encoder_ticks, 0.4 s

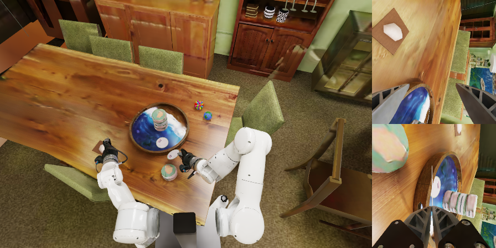R joints 28 -77 -69 -124 41 22 -41, 426 54 118, 59 59 -54, 37 40 84, 0. L joints -87 91 53 -127 -101 14 59, 464 451 197, 85 31 -43, 40 15 90, 68. Camera -117 -8 1259, 56 1 -83, -1 -100 -2
2363,1170,1267,634,2517,2295,1581,0,1060,3089,2646,600,899,2213,2720,68

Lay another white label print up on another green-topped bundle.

2245,1145,1386,530,2653,2509,1470,0,1060,3089,2646,600,899,2213,2720,69
